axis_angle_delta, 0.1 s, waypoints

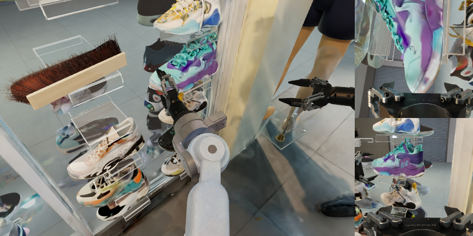R 418 -324 748, 92 28 -28, 29 -96 -1, 103. L 674 -42 761, 97 -24 1, -1 -8 -100, 101. Camera 212 261 1159, 55 -45 -71, -63 -78 0

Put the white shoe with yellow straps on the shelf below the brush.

left position: -6.3 1.1 -1.5; rotation: 0.05 -0.76 -0.65 0.5; gripper: 10.2
